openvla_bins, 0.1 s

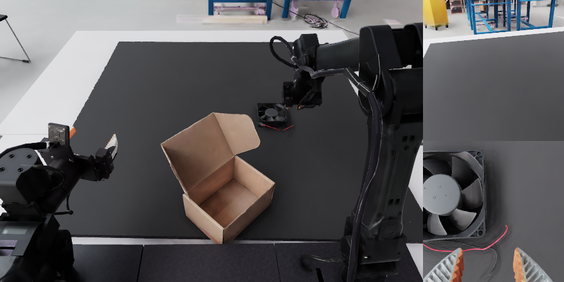R 245 -104 859, 5 28 96, 100 3 -6, 31. L -253 -9 619, 20 -67 71, 98 17 -12, 90. Camera 624, -1 -72 -69

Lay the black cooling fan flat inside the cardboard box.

126 123 136 121 127 128 65 128 128 128 128 128 128 255
